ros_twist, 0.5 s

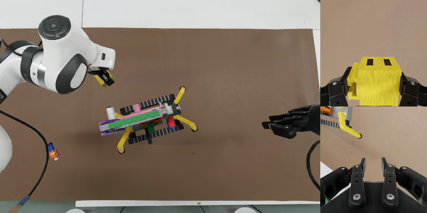R 470 -330 261, -3 33 -94, 47 -83 -30, 35. L 677 230 66, 0 0 -100, -78 -63 0, 68. Camera 462 0 748, 11 0 -99, 0 -100 0

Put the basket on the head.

right_twist: {linear: {x: -0.005, y: 0.017, z: 0.016}, angular: {x: 0.23, y: 0.00, z: -0.13}}
right_gripper: {position: 0.035}
left_twist: {linear: {x: -0.003, y: -0.001, z: 0.056}, angular: {x: -0.01, y: -0.07, z: -0.02}}
left_gripper: {position: 0.028}
